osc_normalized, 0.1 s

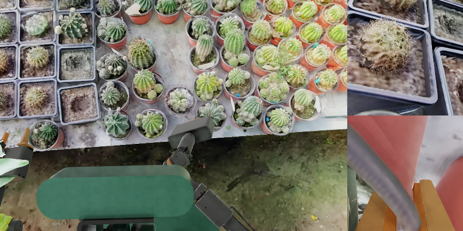R 407 -149 89, 55 -26 -80, -19 89 -42, 4. L 345 424 241, 92 -1 -38, 10 -95 28, 72. Camera 222 -56 1101, 19 -1 -98, -2 -100 0

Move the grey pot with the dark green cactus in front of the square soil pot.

[-0.026, -0.015, 0.049, 0.000, 0.000, 0.000, 1.00, 0.000, 0.000, 0.000, 0.000, 0.000, 0.000, -1.00]
